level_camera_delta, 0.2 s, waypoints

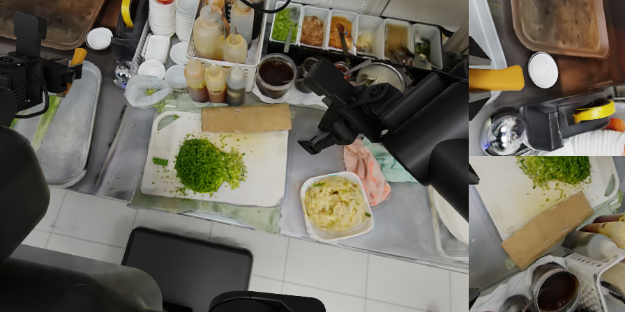R 166 596 262, -37 88 31, 53 -7 84, 100. L -408 647 437, 8 72 69, 95 15 -27, 29. Camera 753, 0 95 30, 100 0 0

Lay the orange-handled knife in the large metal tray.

R468525523492474488499 L468509525499477498471
